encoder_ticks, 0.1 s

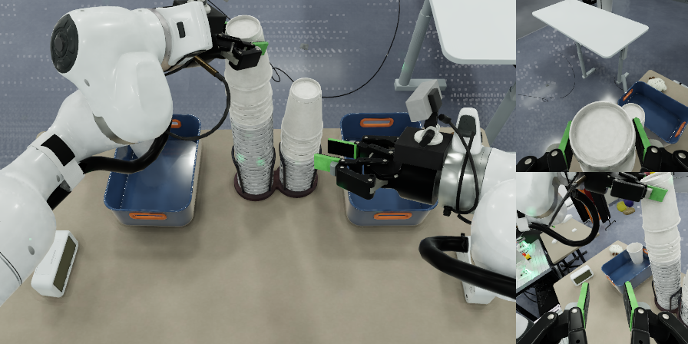R joints 54 -41 -19 -141 63 158 -59, 428 -102 452, 44 86 -26, 79 -51 -33, 44. L joints -37 4 10 -95 -38 152 46, 664 20 469, 61 -62 -50, -72 -69 -1, 68. Camera 0 -4 1058, 55 1 -83, 0 -100 -2
2660,1582,1831,442,2767,3844,1382,44,1625,2095,2165,970,1617,3783,2567,68

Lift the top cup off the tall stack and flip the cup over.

2660,1582,1831,442,2767,3844,1382,44,1631,2107,2175,1075,1688,3693,2484,68
